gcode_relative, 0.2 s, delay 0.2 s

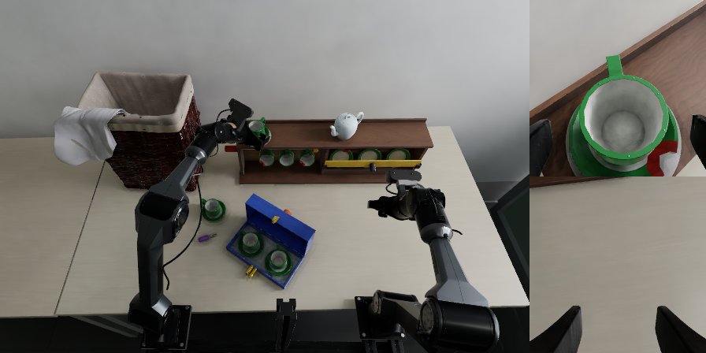R 246 -347 191, 37 -8 -93, -19 -98 1, 51. L 535 37 221, 59 -50 -63, -65 -76 0, 99. Camera -158 4 998, 55 0 -83, -3 -100 -3

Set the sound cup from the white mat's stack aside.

T1 G91 G1 X0.0 Y0.0 Z0.0 A0.0 B0.0 C0.0 S51.8
T2 G91 G1 X-0.6 Y0.0 Z0.1 A0.0 B0.0 C0.0 S99.5
